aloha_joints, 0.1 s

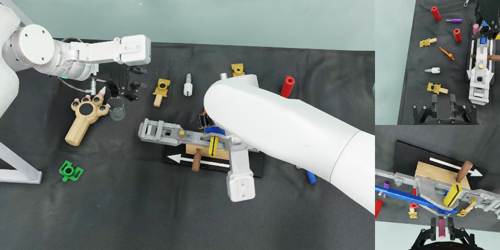R joints 93 6 -108 -63 -33 -38 50, 562 18 140, 37 10 -92, -27 96 -1, 20. L joints -89 38 109 -51 -50 -5 -54, 620 179 183, 32 -59 -74, -94 -9 -33, 21. Camera 141 45 955, 45 4 -89, 8 -100 0
[-1.560, 0.660, 1.899, -0.888, -0.868, -0.085, -0.940, 0.30, 1.616, 0.109, -1.881, -1.108, -0.572, -0.666, 0.871, 0.28]

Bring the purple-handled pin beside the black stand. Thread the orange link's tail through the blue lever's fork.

[-1.560, 0.660, 1.899, -0.888, -0.868, -0.085, -0.940, 0.30, 1.622, 0.113, -1.876, -1.118, -0.566, -0.665, 0.881, 0.29]
